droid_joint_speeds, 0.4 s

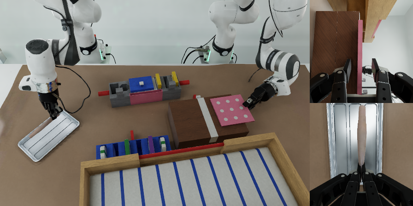R joints -10 1 6 -140 -16 152 49, 531 -453 67, 19 -16 -97, -61 -79 0, 5. L joints -9 17 32 -145 -102 85 68, 510 379 104, 58 -81 -1, 1 -1 100, 40. Camera 1060 -13 860, -60 1 -80, 1 100 0

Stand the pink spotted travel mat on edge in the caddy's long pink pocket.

[0.00, 0.02, 0.00, 0.00, -0.01, 0.01, 0.01, 1.00, 0.00, 0.00, 0.00, 0.00, 0.00, 0.00, 0.00, 0.54]
